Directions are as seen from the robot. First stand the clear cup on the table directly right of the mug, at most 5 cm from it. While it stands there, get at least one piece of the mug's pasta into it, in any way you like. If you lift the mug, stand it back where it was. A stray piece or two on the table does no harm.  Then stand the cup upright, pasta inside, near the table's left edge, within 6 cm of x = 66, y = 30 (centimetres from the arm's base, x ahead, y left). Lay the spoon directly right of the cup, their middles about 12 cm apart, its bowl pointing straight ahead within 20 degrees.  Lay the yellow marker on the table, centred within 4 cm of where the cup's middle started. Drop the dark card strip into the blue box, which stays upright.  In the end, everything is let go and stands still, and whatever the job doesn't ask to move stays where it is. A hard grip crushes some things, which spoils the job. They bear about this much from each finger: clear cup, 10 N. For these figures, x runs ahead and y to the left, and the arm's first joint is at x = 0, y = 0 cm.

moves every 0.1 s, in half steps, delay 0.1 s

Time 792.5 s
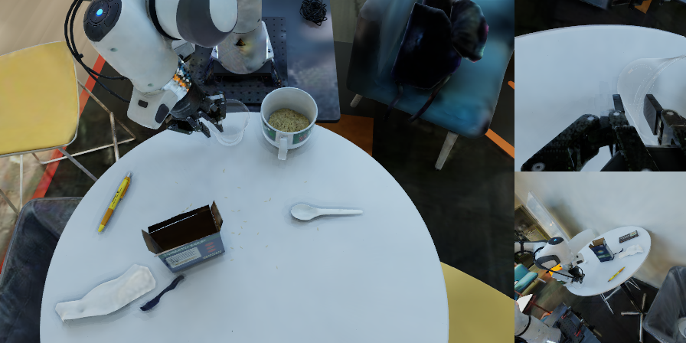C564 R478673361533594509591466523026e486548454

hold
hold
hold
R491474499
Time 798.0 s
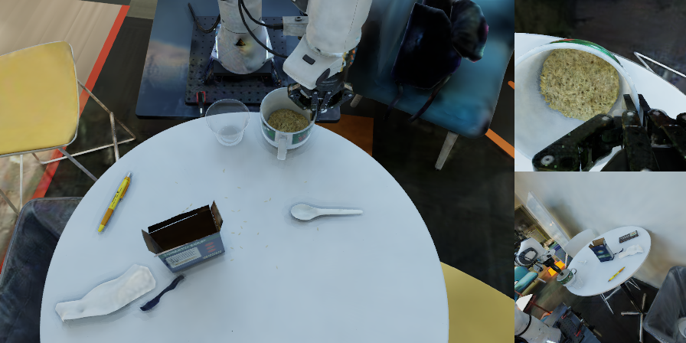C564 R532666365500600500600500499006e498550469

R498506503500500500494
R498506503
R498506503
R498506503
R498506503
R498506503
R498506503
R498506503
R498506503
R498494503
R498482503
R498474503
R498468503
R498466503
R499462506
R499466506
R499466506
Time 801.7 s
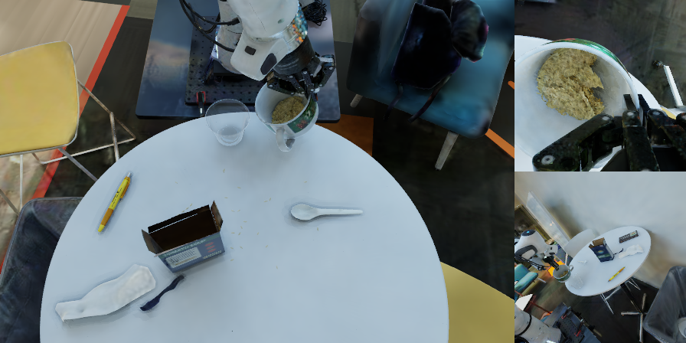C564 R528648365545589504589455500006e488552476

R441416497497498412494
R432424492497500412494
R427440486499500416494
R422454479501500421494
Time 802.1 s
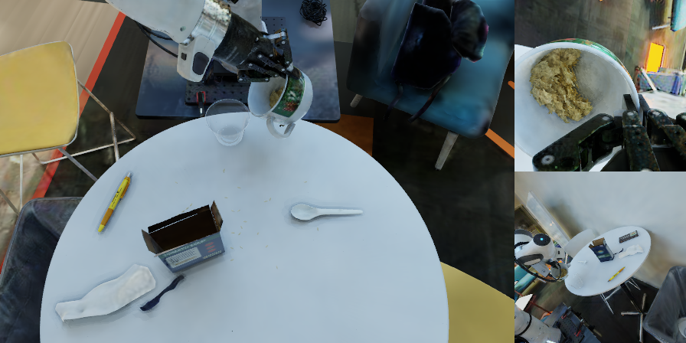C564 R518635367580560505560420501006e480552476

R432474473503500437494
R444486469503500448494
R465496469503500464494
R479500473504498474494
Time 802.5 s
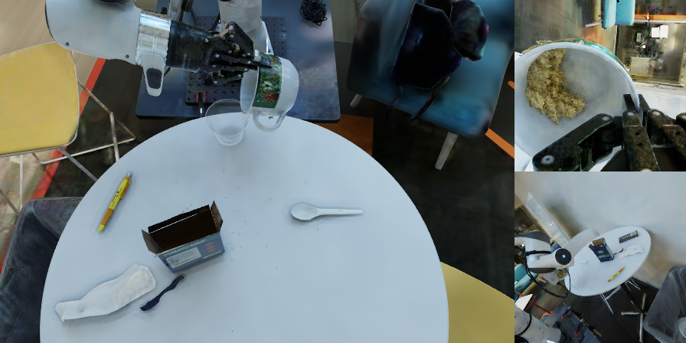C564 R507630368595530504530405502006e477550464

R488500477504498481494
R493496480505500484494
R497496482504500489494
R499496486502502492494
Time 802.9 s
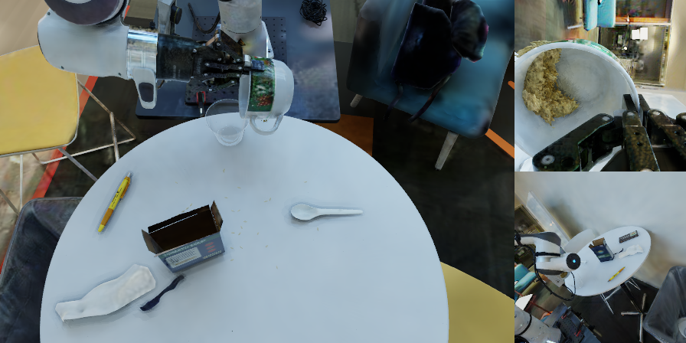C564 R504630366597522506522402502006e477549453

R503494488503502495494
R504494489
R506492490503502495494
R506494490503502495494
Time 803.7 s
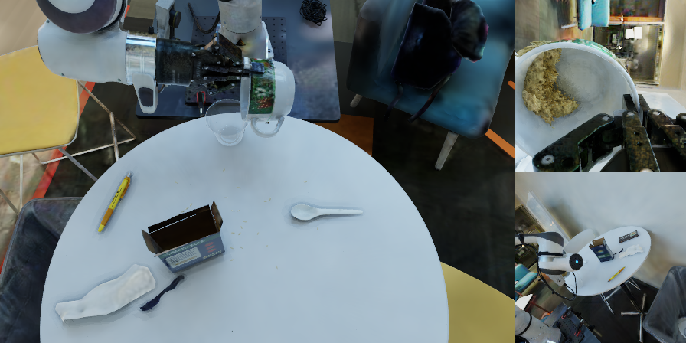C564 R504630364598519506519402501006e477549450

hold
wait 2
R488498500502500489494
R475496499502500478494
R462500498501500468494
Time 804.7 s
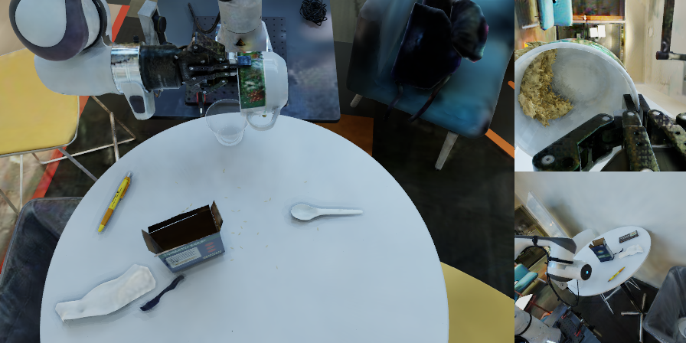C564 R498626365600497505497400499006e479552434

R448528490499500462494
R453526493499500467494
R461522495499500471494
R472518497499500478494
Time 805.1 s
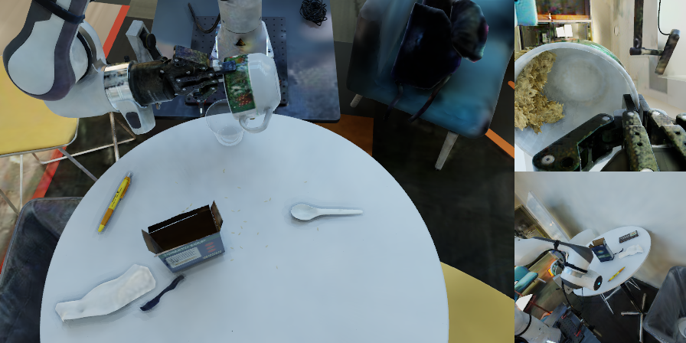C564 R492628364598479505479402498006e479559414

R478512498499500483494
R486506501496500488494
R491502504495500492494
R494502506496500495494
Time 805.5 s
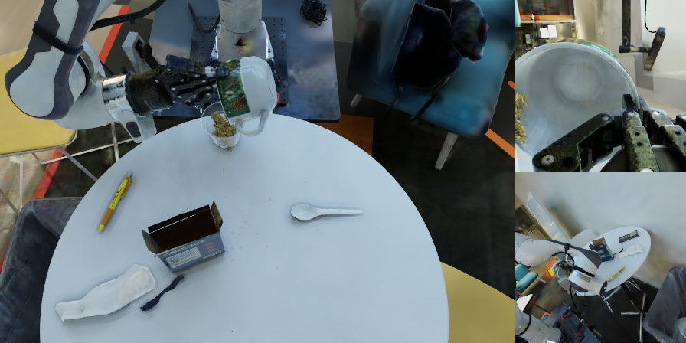C564 R489629363596472505472404496006e478564406

R497502505
R497502505
R496504507
R498504508
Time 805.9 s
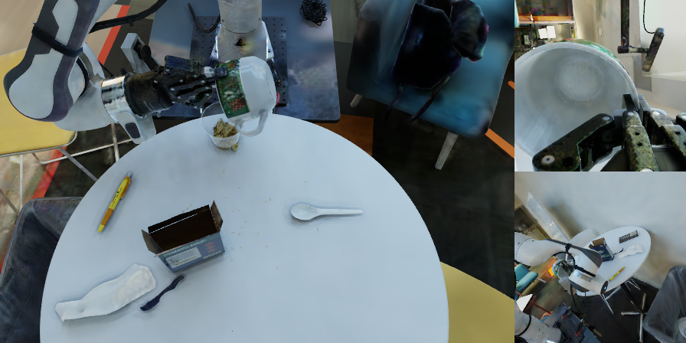C564 R489629363596471505472404497006e478564406

R499504506
R500502507
R503502507
R503502507
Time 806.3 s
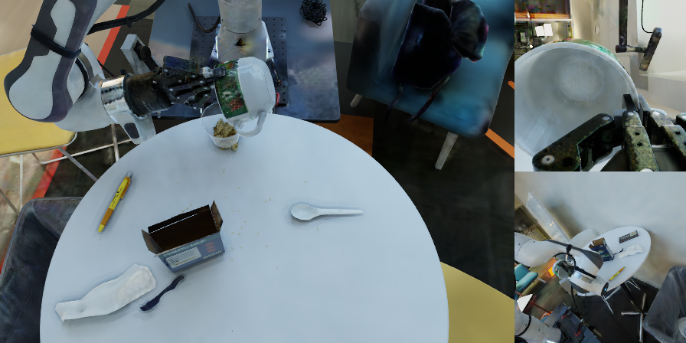C564 R488629363595470504470405498006e477565406

R503502507
R502500504
hold
hold
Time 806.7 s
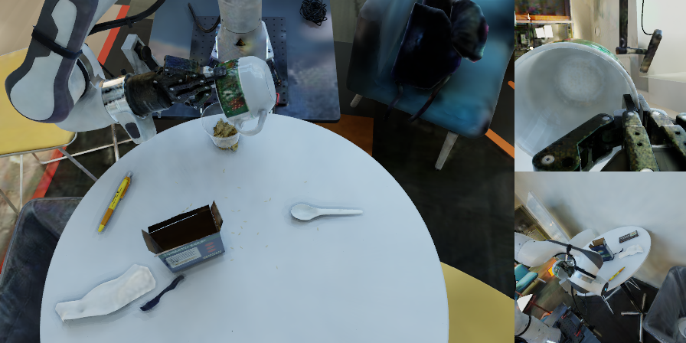C564 R488630363595470505471404498006e477564407

hold
R518498501498500515494
R536496503498500531494
R568496503496500561494
R590488505496502577494
R578472507496504565494
R592458511492508568494
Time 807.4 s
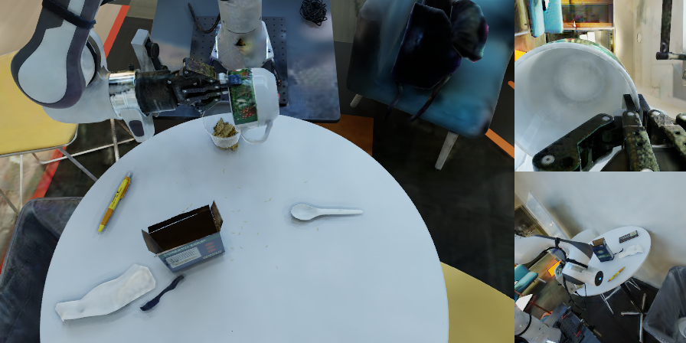C564 R496636363600497510498400498006e480557419

R601464511491512576494
R617490512492514591494
R634496510489512596494
R628510509487514599494
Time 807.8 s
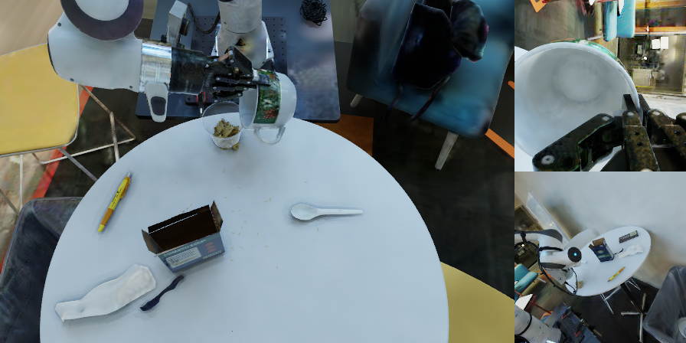C564 R510637364592538512538408500006e479550452

R613534507486516601494
R585564502488518602494
R566586495489518601494
R541592485488518593494
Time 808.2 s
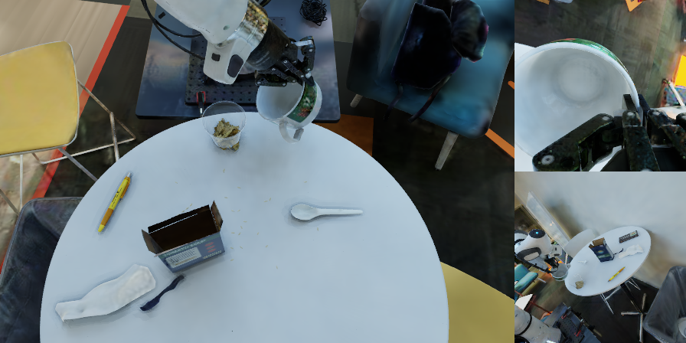C564 R528643367559580509580441505006e483552475

R523592477487516588494
R508576472488514570494
R499564467488512556494
R497544463489512538494
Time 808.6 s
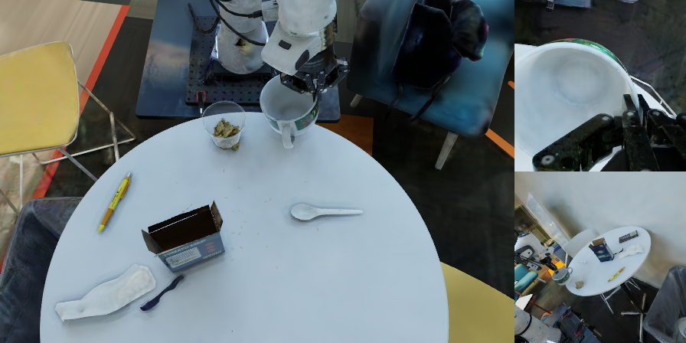C564 R532657369517598505598482504006e491551476

R497532463491510527494
R500518465491508515494
R504508465491508511494
R509498466490506505494
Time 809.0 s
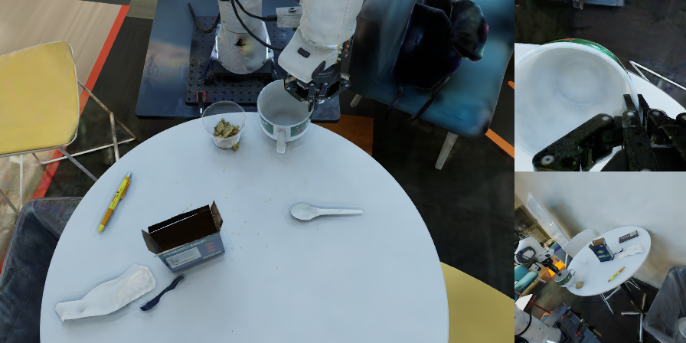C564 R531663369502600504600498503006e495550472

R511492467490506501494
R512488468491506499494
R512488468491506499494
R512488468491506499494
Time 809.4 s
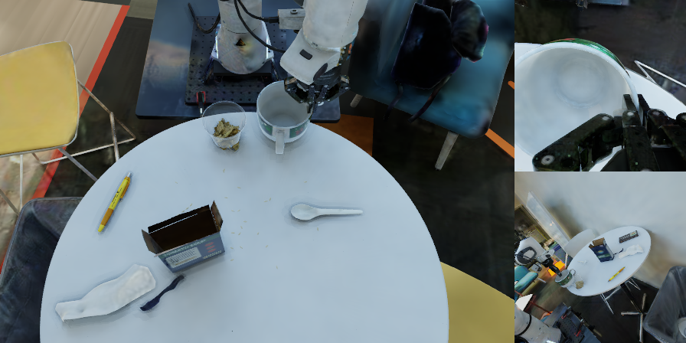C564 R530664368500600504600500502006e496550471

R512490472494504499494
R509494482
R503498490
hold
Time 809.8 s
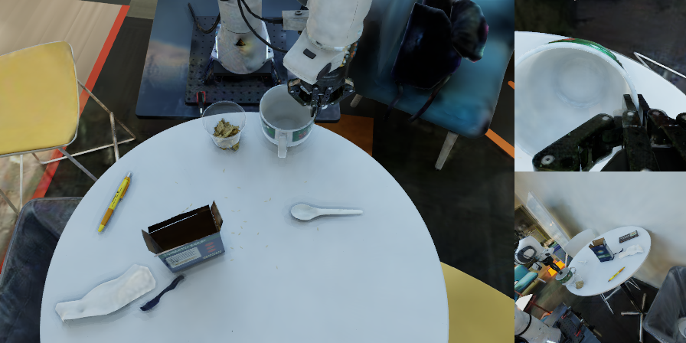C564 R532663365500600500600500500006e496550470

hold
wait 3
R499510502
R499520502
R499526502
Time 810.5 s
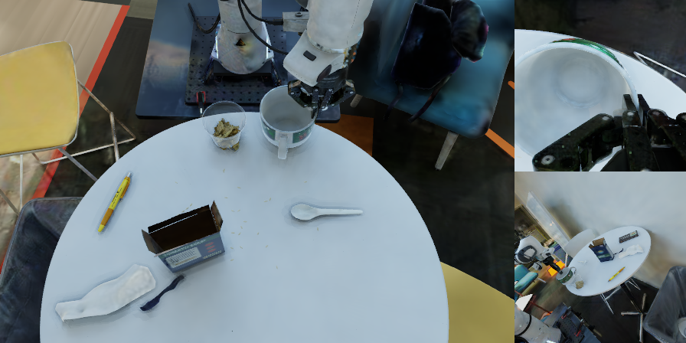C564 R532663364500600501600500500006e496550469

R498530503
R497524505
R496516507
R496512507500500500530
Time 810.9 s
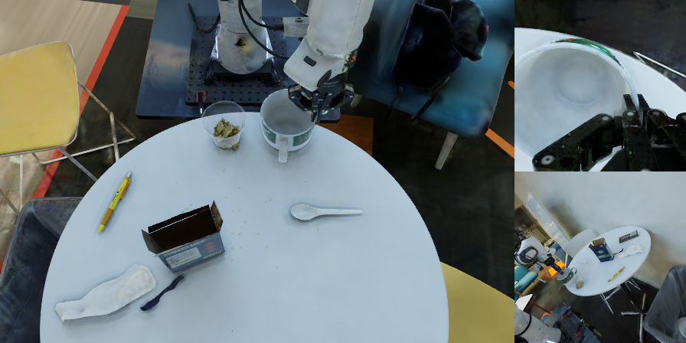C564 R532665364500600500600500500006e496549467

R496512507500500500530
R496512507500500500529
R495512509500500500519
R494512510500500500510
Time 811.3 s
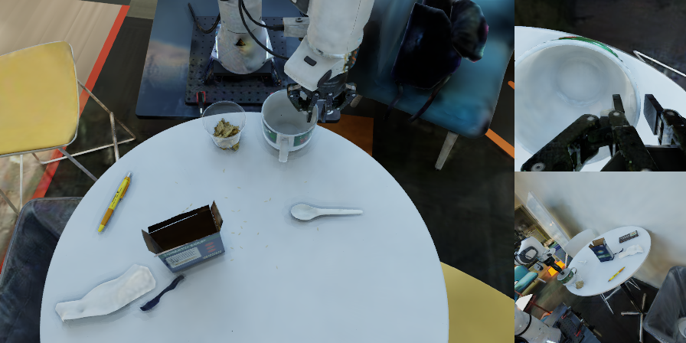C564 R532665363500600500600500500031e496549467

R497512510
R498508508
R500502504
hold
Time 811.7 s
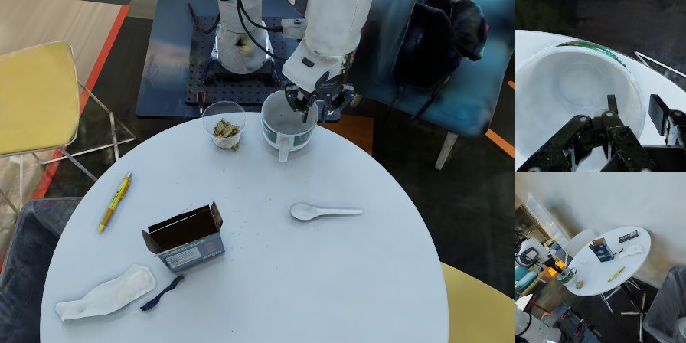C564 R532667364500600500600500500036e496549467

hold
hold
hold
hold
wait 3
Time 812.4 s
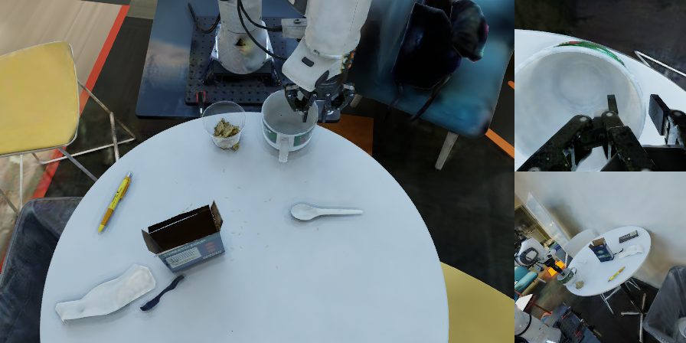C564 R532667364500600500600500500036e496550468

hold
R501502503
R501502503
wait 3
R502476501
R502450501
R495420501
R490396501503498499500
R451406496503494490500
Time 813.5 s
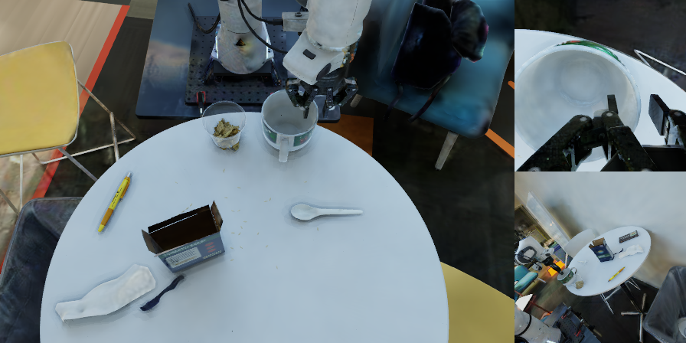C564 R532662365500600499600500500036e496550471

R414426492506490483500
R372456488508486475500
R347478487509482470500
R335494487510480468500
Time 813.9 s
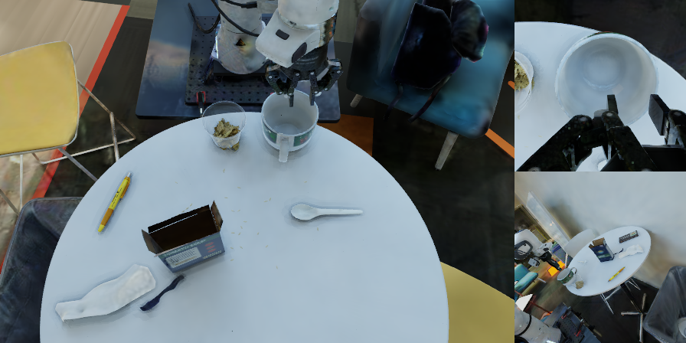C564 R520651363508600500600492504036e492552477

R333502491511480467500
R337508491509480466500
R341514486509480466500
R354528480509480470500
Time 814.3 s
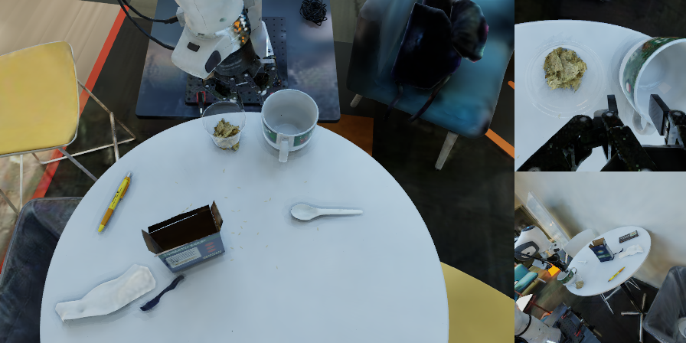C564 R496651362524597503596475513036e488551475

R366544475509480473500
R392550475511484478500
R409550476510486483500
R431540479510490487500
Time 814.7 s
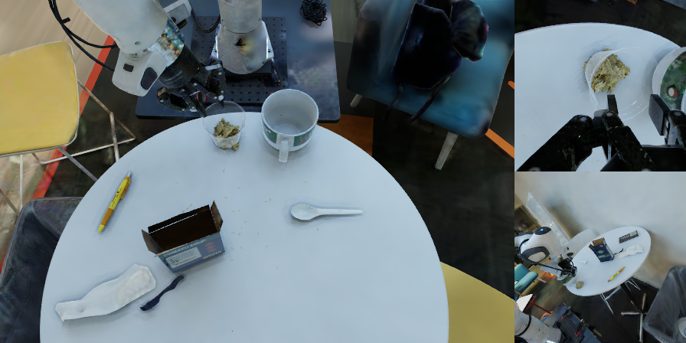C564 R478655361538593506590462520036e484550466

R445530483508492491500
R456520488509494493500
R464514490508494495500
R469508493507496497500
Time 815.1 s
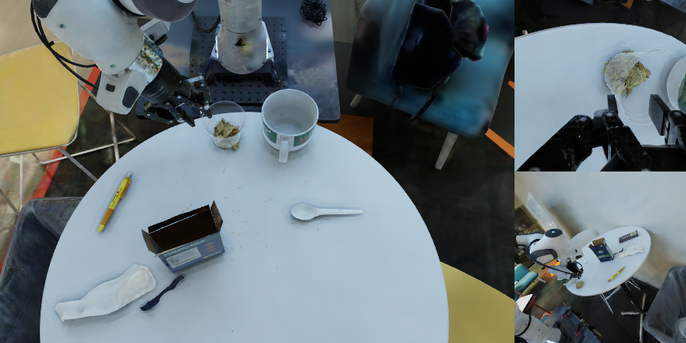C564 R473660360542591508588458523036e483549457

R475506495505498499500
R477504496
R479502497
R479502497
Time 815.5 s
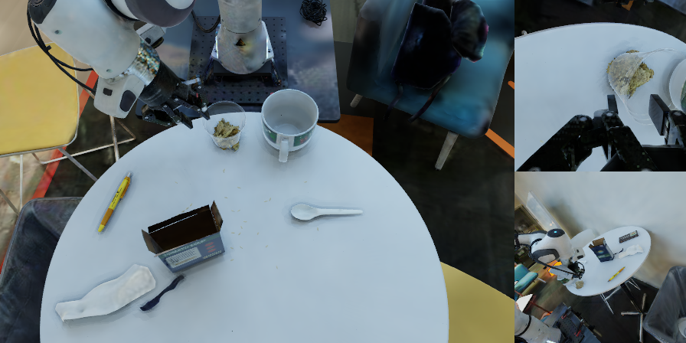C564 R472661359542590509587457524036e483549455

R480502498
R480504498
R485504498
R492504498
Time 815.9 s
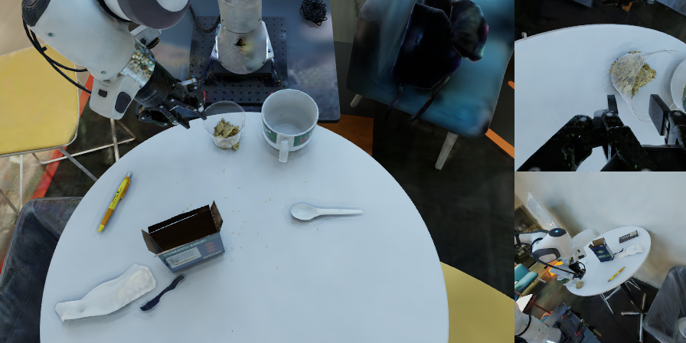C564 R470660359542590510587456523036e483549453

hold
hold
R503498502
R503498502
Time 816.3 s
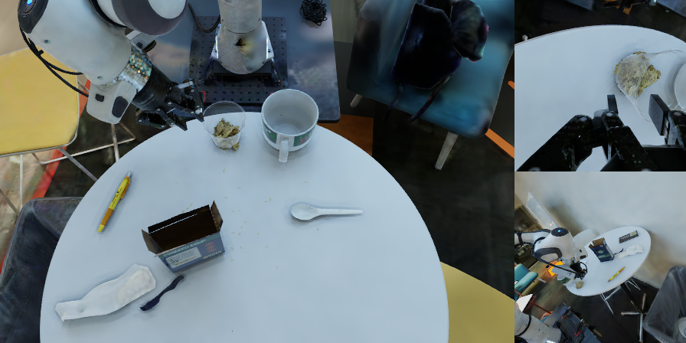C564 R469661358542590512587456523036e483549451

R503498502
R503498502
R503498502
R503498502
R503498502
R503498502
R503498502
R503498502
R503498502
R503500502
R502502504
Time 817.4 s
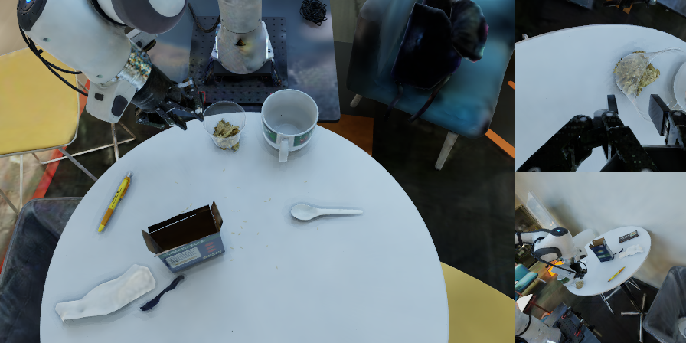C564 R469661358542590511587456523036e483549452

R502502504
R502502504
hold
hold
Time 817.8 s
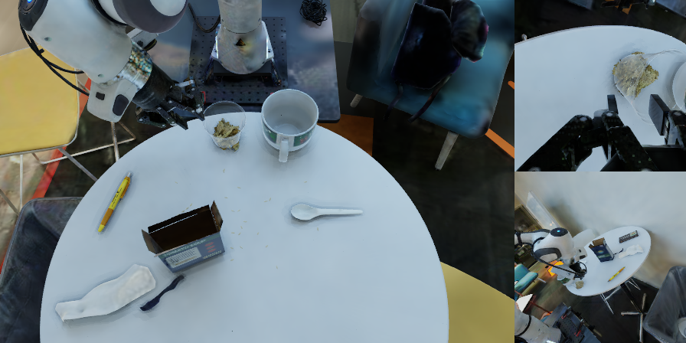C564 R469661359543590511587456523036e483549452

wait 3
R509520501
R520538505
R526552504
R527560502
R523552497
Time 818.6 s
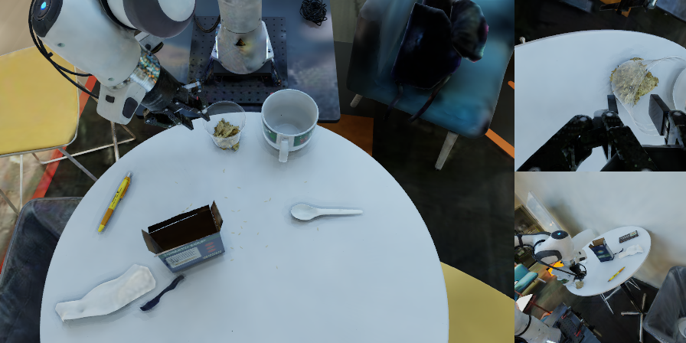C564 R472665361542590513587456523036e483549452

R516544493
R509536489
R505530487
R502522485498502499471
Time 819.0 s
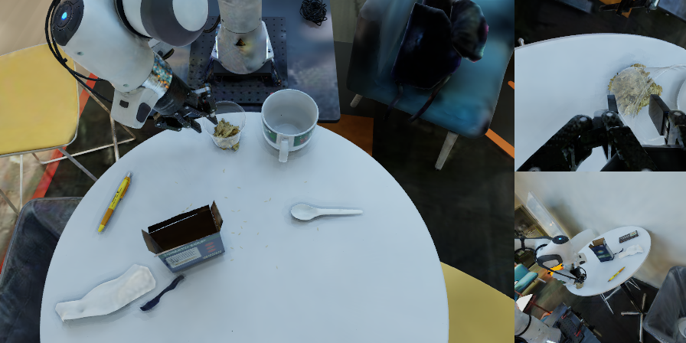C564 R475670362542590513587456523036e483549452

R499518486498502499471
R498516485498502499474
R496514484498502499484
R496514484498502499494
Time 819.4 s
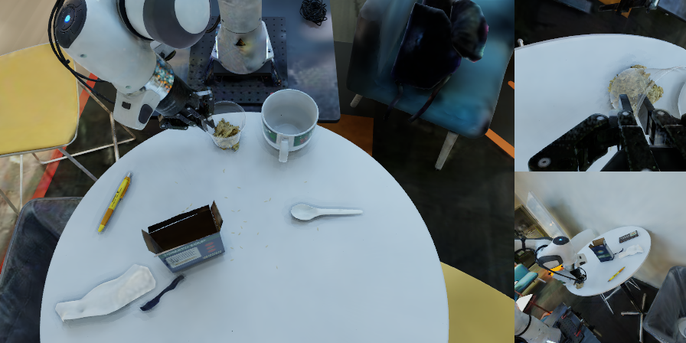C564 R475670362542590513587456523010e483549451

R496514484
R495512485
R495510490
R495504492
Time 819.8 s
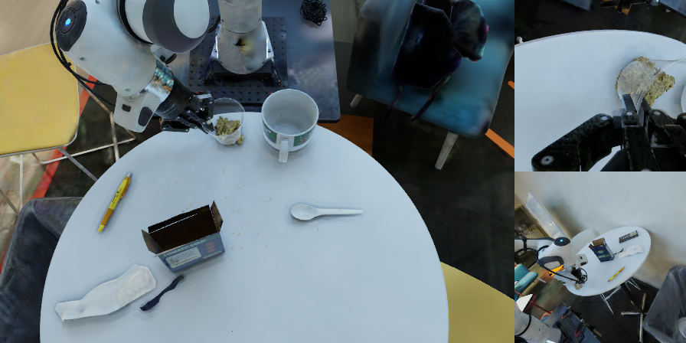C564 R476672361543590512587456522007e483549450

R497498493
R499496495
R499496497
R500496500
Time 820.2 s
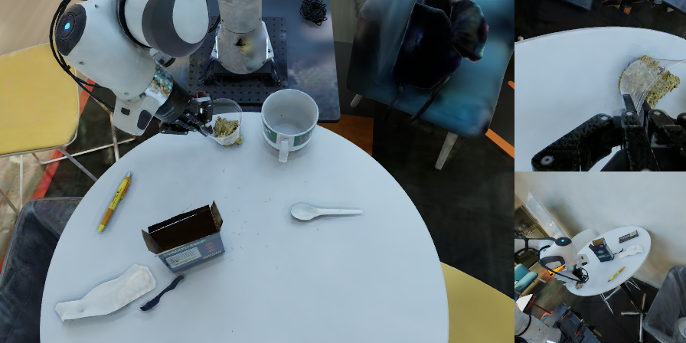C564 R475673360542590512587456522007e483549448

hold
R501498503
R502498504
R502486504
R502474504499500502500
R501458503498500508500
R501444505497500512500
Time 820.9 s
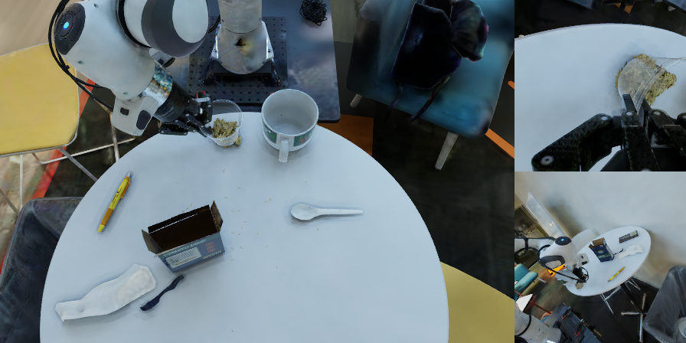C564 R475672359542590511587457523007e483549449

R500442512498500515500
R500444516499502513500
R498456520500504512500
R496466523501504510500
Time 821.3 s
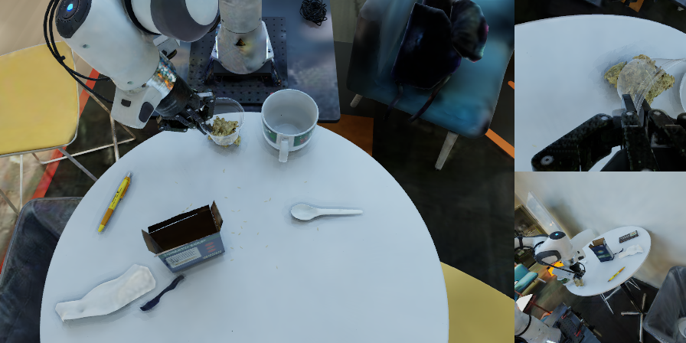C564 R475666357537592509589462526007e484548453

R496478523503504507500
R496486526504504505500
R496490526504504505500
R496492526505504503500
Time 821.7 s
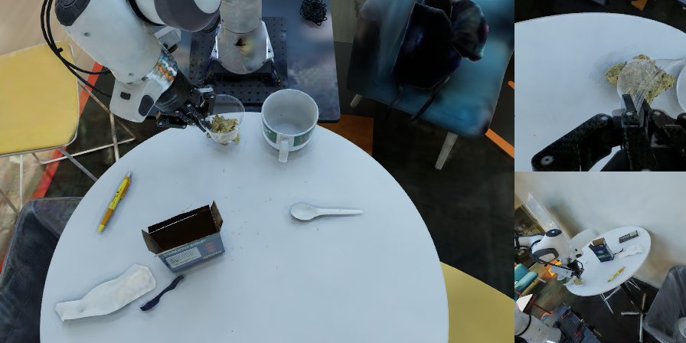C564 R475663357535593508590464526007e484548456

R498492527505504503500
R499492525505504503500
R499492521
R501492514
R501494510
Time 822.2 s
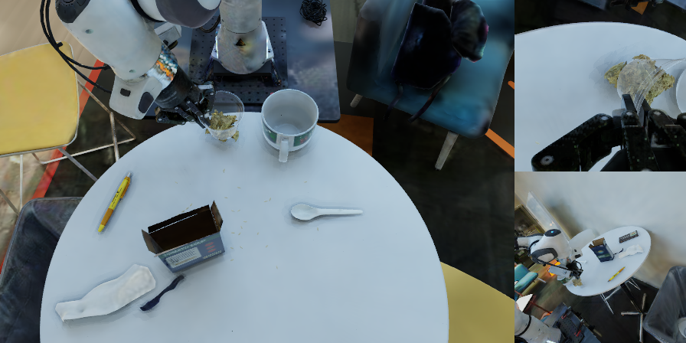C564 R475663359534594509590465524007e484549457

R500498504
hold
hold
R499504497
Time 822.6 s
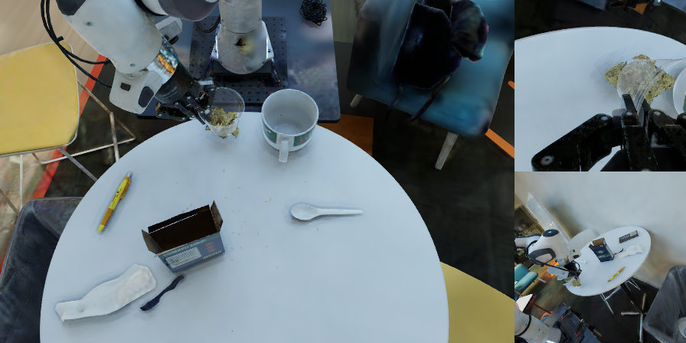C564 R475662361534594509591465524007e484549460

R500504496
R500504496
R500504496
R498504496
R498504496
R498504496
R498502496
R499502495
R499500495
R499498495
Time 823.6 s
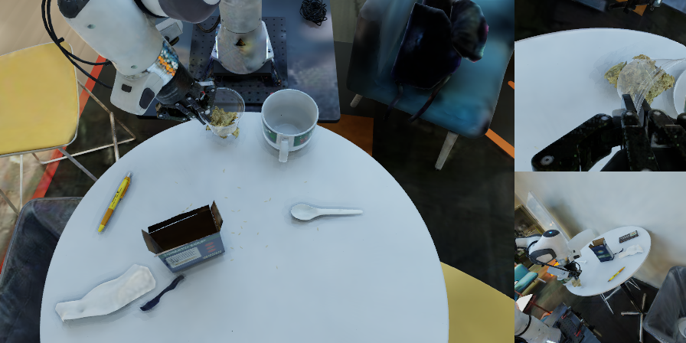C564 R475662361534594510591465524007e484549459

R499498495
R499498495
R499498495
R500498496
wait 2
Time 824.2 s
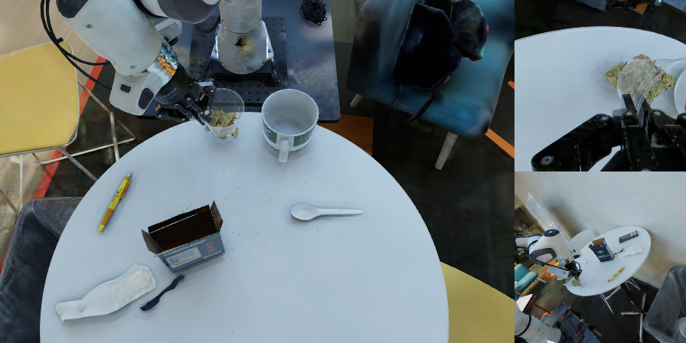C564 R475662360534594510591465524007e484549459

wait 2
R514490476
R526478453
R550462413
R566450386
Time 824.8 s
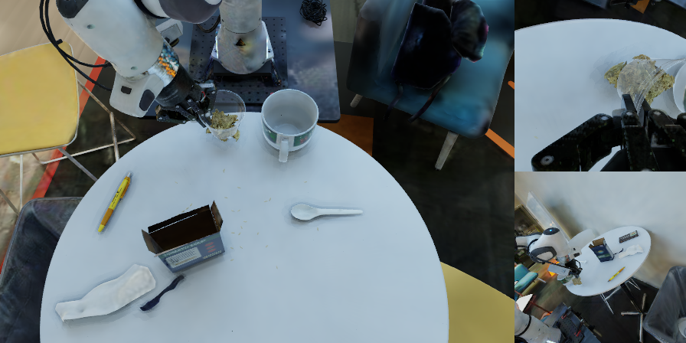C564 R476660357533594508590465525007e484549457

R580448371
R587450366505500499500
R594462367507500500500
R599472370508502498500
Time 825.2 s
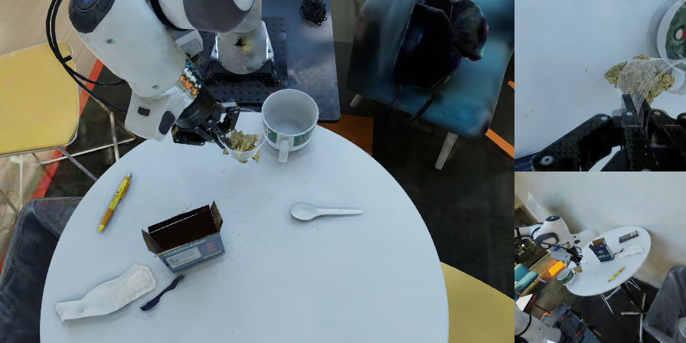C564 R488653339533594506590467527007e486549446

R606484374508502498500
R612492379508504498500
R616498381507504500500
R619498380507504500500
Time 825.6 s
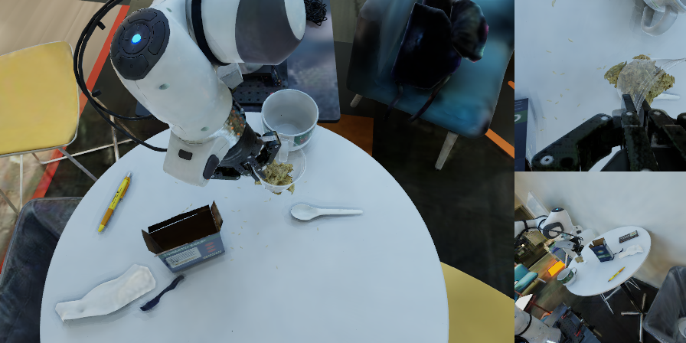C564 R504650320533594507590466528007e491551431

R619502383507498500500
R620506385507494500500
R621518391505484499500
R624528395505474499500
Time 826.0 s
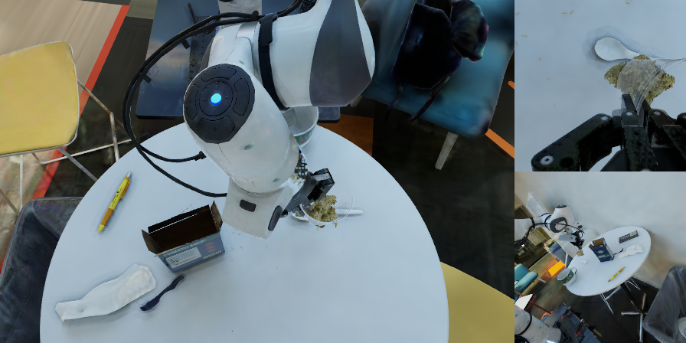C564 R524651304532594509589467531007e497558416

R629542402505462499500
R630550408505452499500
R626558410504444500500
R618560412503440502500
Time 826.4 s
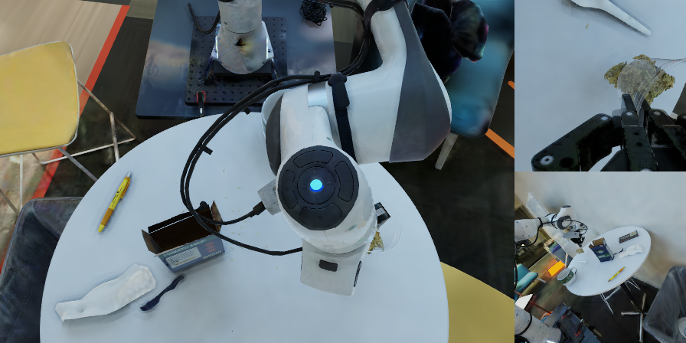C564 R545657293531594516581465546007e504570399

R578544428501456503500
R551534430496468502500
R531520437493476500500
R510518460496484502500
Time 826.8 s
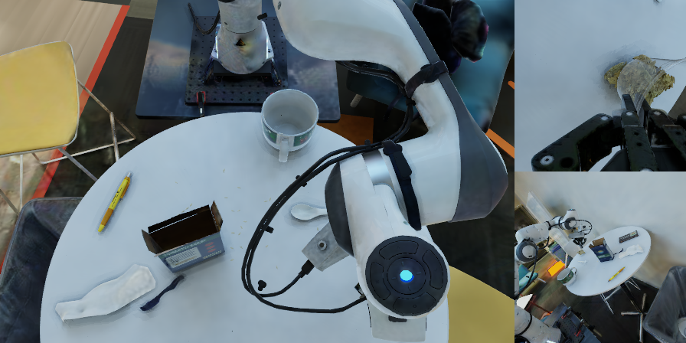C564 R559668286527593524570464562007e510589385

R499524474498490503500
R493522484498494503500
R492516490
R491504495
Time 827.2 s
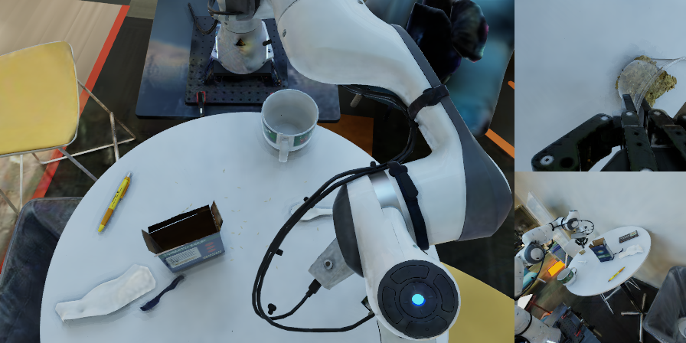C564 R561672282526593525567464565007e512596381

R492498493
R492496493499496502519
R492496493499496502519
R491496495499498502516
